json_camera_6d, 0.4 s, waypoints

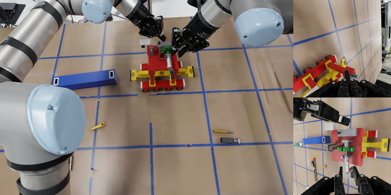R 105 -155 646, -42 39 82, 91 14 40, 27. L 66 -241 760, 71 47 52, 63 -11 -77, 0. Camera 797, -6 -41 -91
{"right": {"position": [0.105, -0.155, 0.646], "rotation": [-0.039, -0.912, 0.408, 0.907, 0.139, 0.398], "gripper": 0.027}, "left": {"position": [0.066, -0.241, 0.760], "rotation": [0.300, -0.875, 0.380, 0.633, -0.115, -0.765], "gripper": 0.000}}

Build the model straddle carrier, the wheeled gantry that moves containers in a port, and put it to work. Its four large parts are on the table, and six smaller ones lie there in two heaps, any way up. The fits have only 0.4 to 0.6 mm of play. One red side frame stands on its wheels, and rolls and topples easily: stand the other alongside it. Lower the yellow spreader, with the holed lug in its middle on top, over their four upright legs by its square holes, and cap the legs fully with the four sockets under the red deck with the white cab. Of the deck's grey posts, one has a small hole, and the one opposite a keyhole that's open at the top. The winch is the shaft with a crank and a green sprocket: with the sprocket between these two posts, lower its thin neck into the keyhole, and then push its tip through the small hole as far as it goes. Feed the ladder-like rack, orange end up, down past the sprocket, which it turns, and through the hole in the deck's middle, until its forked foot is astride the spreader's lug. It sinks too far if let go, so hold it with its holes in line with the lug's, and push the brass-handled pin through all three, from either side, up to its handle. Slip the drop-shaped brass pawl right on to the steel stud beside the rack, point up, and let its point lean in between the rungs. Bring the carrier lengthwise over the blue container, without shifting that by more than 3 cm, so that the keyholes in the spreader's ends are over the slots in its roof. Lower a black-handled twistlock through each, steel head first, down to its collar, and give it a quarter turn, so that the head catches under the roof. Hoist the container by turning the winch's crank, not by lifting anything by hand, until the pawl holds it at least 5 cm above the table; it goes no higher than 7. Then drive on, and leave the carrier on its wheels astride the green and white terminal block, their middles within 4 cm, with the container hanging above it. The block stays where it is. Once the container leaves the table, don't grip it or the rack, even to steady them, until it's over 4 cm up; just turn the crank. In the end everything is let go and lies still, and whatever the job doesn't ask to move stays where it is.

{"right": {"position": [0.105, -0.153, 0.643], "rotation": [-0.041, -0.913, 0.406, 0.908, 0.135, 0.396], "gripper": 0.027}, "left": {"position": [0.065, -0.242, 0.760], "rotation": [0.300, -0.875, 0.380, 0.633, -0.115, -0.766], "gripper": 0.000}}
